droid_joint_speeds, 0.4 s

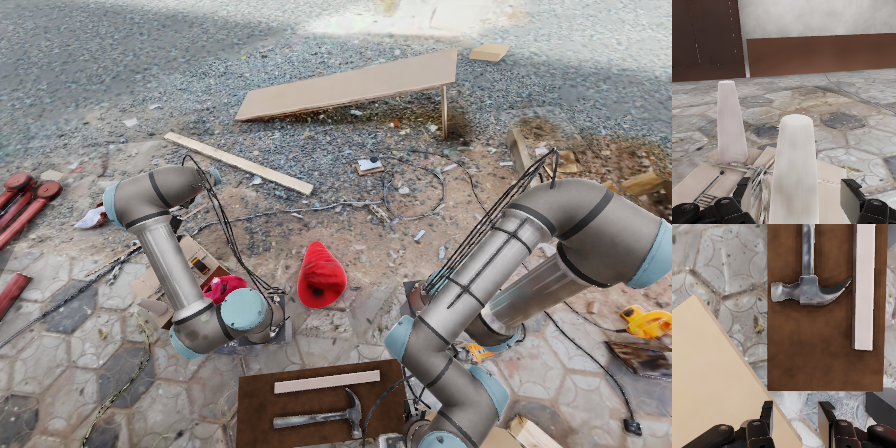R joints 219 -106 123 -106 -89 -141, -331 -115 608, 0 -3 -100, 100 1 0, 40. L joints 111 -30 80 -77 -44 23, 352 780 324, -83 45 -32, 49 87 -5, 74. Camera -194 35 1471, 46 -3 -89, -10 -99 -2

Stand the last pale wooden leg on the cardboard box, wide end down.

[0.00, 0.00, 0.00, 0.00, 0.00, 0.00, 0.55, -0.05, -0.08, -0.10, 0.21, -0.05, -0.03, 0.16]
